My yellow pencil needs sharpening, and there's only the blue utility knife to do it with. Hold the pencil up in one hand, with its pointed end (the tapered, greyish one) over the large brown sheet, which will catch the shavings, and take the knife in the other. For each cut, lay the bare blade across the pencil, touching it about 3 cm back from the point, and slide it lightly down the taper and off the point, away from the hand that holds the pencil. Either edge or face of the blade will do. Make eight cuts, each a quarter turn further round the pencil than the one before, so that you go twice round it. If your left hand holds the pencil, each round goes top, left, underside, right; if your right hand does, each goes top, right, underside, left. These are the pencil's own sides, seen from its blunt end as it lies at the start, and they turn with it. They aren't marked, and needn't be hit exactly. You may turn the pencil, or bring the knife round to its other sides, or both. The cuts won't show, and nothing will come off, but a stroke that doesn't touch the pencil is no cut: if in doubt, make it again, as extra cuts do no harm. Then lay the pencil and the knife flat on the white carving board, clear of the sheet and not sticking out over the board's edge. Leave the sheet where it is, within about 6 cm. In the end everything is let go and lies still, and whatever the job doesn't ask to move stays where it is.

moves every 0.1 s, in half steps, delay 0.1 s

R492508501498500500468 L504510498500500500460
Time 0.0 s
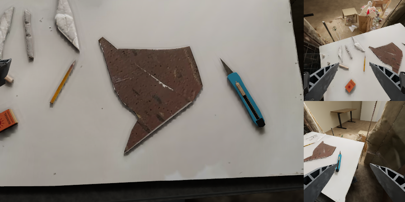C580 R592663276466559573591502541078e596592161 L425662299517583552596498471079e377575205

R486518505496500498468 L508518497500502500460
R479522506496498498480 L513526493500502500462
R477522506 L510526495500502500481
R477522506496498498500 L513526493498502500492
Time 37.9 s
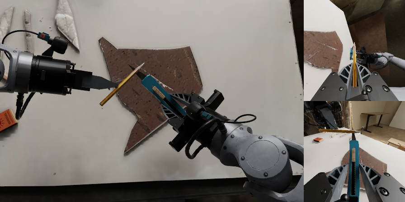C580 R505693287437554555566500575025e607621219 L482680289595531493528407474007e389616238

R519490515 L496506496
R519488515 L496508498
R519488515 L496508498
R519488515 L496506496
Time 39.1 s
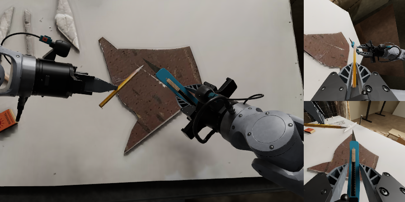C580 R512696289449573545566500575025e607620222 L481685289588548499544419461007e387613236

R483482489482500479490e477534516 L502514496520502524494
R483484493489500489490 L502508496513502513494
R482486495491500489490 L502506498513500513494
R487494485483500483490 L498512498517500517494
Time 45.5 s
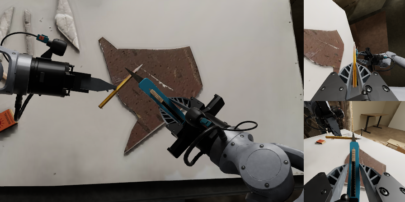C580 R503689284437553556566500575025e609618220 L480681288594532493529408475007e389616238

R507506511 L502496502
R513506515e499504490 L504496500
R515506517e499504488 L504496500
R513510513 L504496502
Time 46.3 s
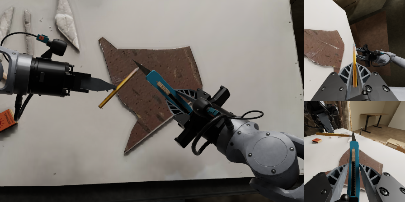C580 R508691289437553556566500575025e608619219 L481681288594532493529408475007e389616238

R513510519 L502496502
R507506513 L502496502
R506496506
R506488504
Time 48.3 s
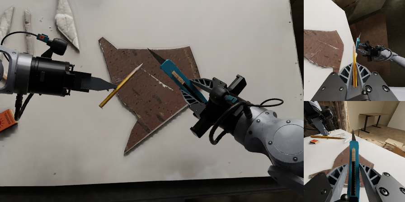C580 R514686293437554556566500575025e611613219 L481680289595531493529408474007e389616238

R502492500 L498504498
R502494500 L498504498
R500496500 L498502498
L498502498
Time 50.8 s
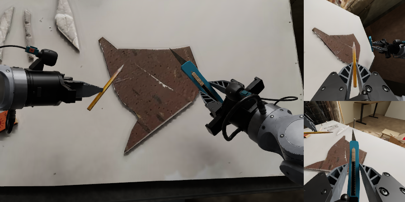C580 R526692293447565555573502568025e613609219 L472690289580558512558428463007e383608230

R522516500492506493490 L486514499511494517494
R526518502492506493490 L484514499512494521494
R522512502496504494490 L492508495507496513494
R522512502496506494490 L494508496507496511494
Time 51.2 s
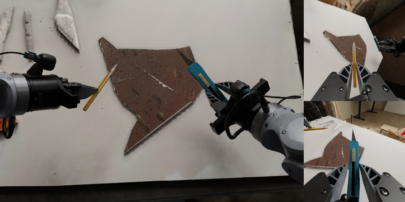C580 R530695293452569553576502565025e613608219 L469693290572566520568438460007e381606228

R524516502492508493490 L486516497511494517494
R526518500492508493490 L486518495511494519494
R520512503496504496490 L492510493505496510494
R520514501494504494490 L494510494507496511494
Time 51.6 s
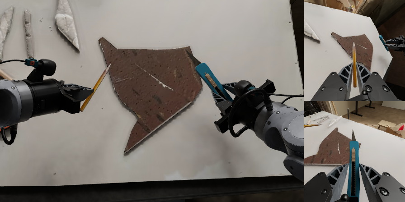C580 R534698293456573553578502562025e613608219 L467696290564572528576449460007e381604226

R524516500492506493490 L486516497511494517494
R528516502492508493490 L486518493511494519494
R520512501496506494490 L492510495507496513494
R520512503496504494490 L494510494507496511494
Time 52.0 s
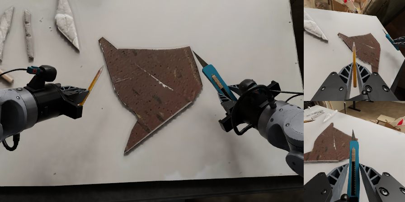C580 R538700293462577551581502559025e613608219 L463699290553577536583461460007e380604225

R522518500492506493490 L488516497511494517494
R526518502492508493490 L486520493511494519494
R518512501496504496490 L498510494505498510494
R518512501494504496490 L498510494505496510494
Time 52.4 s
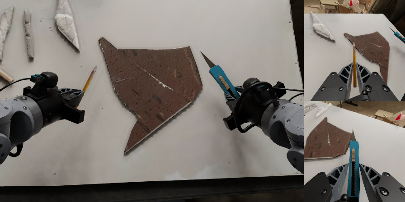C580 R542703293466580549583501556025e613608219 L460702290543579544588474461007e381605225

R522516500492506493490 L490514497511494515494
R524518504494506494490e496514494 L493518491511494517494
R516514501496504496490e496514494 L497514492505496510494
R512518495496504498490 L502510494503498508494
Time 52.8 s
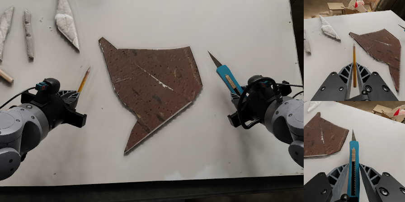C580 R546706294471583547585500553025e613609219 L457704290532580551592487463007e381608225

R512520495 L494512498507496511494
R514520499496502498490 L498512496507498509494
R510518499 L498514494505498508494
R508516499498502498490 L498512496505496508494
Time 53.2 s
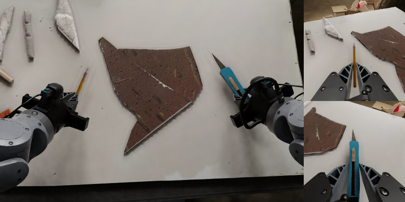C580 R548709294472585545586501552025e612611218 L455707291524579557594496465007e382610225

R510514499 L498512496503496508494
R506510498 L500508496
R504508496 L502508496
R502508496 L498510498
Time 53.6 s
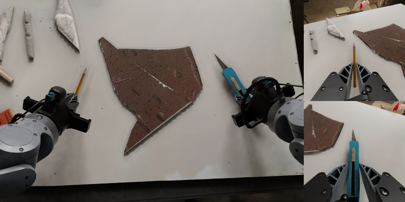C580 R549710294473585546586500551025e612611218 L455708290520579558594500467007e383612226

R502510496 L498510498
R502508498 L498510498
R500508496 L500510498
R502508498 L500510498
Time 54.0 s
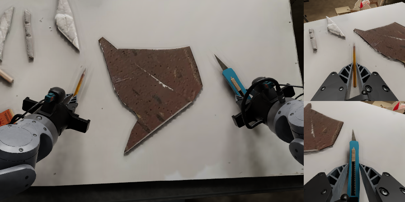C580 R549711294473585546586500551025e612612218 L454710290520579558594501467007e383612226

R502508496 L500508498
R502506498 L500508496
R500506496 L500508498
R502508496 L502508498
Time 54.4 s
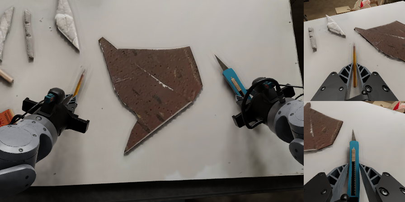C580 R550712294473585546586500551025e612612218 L453711290520579558594500467007e383613226

R502508496 L500508498
R502508498 L500508496
R500506498 L500508498
R502506498 L502508498
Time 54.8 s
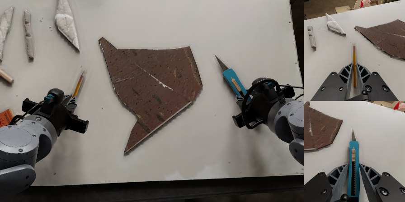C580 R550713294473585545586500551025e612612218 L453713290520579558594501467007e384613226

R502506498 L502508498
R500506498 L502506496
R500504496 L500504496
R500502498 L500504496
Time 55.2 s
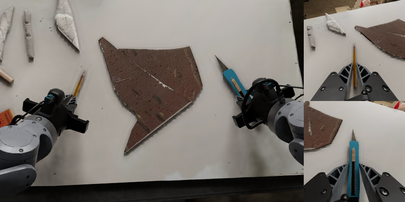C580 R550713294473585546586500551025e612613218 L453713291520579559594500467007e384614226

R502504498 L500504496
R502504496 L500504496
R500502496 L500504496
R500502498 L500504496
R502504498 L500502496
R502504498 L500502496
R502504498 L500502496
R502502498 L500502496
R502502498 L500502496
R502502496 L500502496
R502502496 L500502496
R500504498 L500502498
R500504498
R500504498
R502502498
R502502498
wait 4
R502502498500500498520 L500502498500500500520
R502502498500500498520 L500502498500500500520
R500502498498500500517 L502500502500500500515
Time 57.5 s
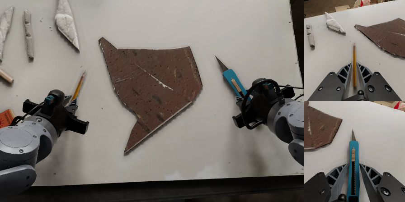C580 R550713294474585546586500551042e612613218 L453714290520579558594500467025e384614226

hold
hold
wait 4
R500486498 L498486502
R500474498 L498474500
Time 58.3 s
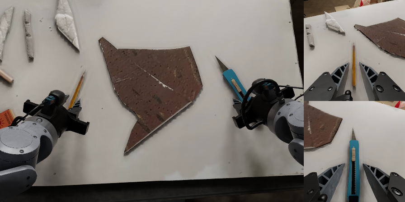C580 R550713293473585544586501551044e612611218 L453714289520580557594500467026e383613225

R506454496 L498448502
R509438493 L498430504
R511438491 L498430506
R511446491 L496436504
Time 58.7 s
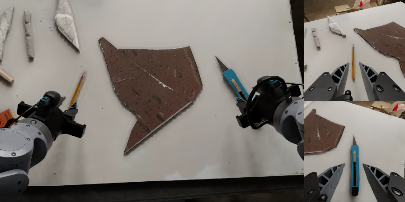C580 R550702292473585545586501551044e614605218 L452704287520580556594500467026e381608223

R508472495 L497460508
R506492498 L499480512
L501490512
L501490510
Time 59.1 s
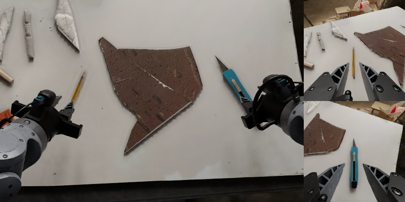C580 R551698291473585545586500551044e615600217 L452700286520580557594500467026e380604222

L501490510
L501492510
L499492512
L499492512
L499492512
L499492512
L499492512
L499494508
L500496504
hold
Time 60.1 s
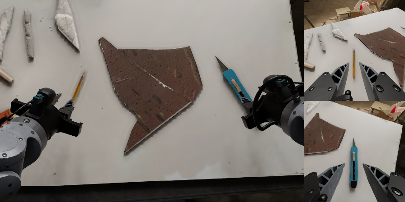C580 R551698291473585545586500551044e615600217 L452699287520579558594500467026e380604222

hold
hold
hold
hold
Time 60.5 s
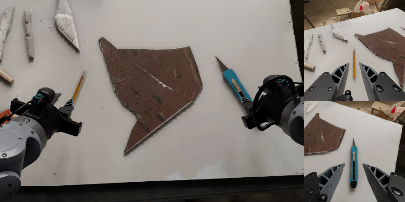C580 R551698291473585545586500551044e615600217 L452699288520579558594500467026e380604222

hold
hold
hold
hold
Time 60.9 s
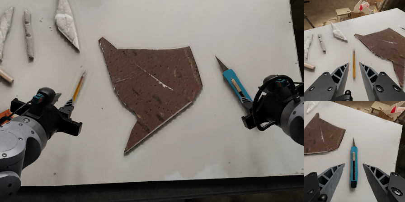C580 R551698291473585545586500551044e615600217 L452699288520579558594500467026e380604222

hold
hold
hold
hold
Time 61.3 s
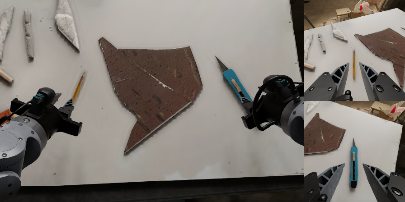C580 R551698291473585545586500551044e615600217 L452699288520579558594500467026e380604222

done
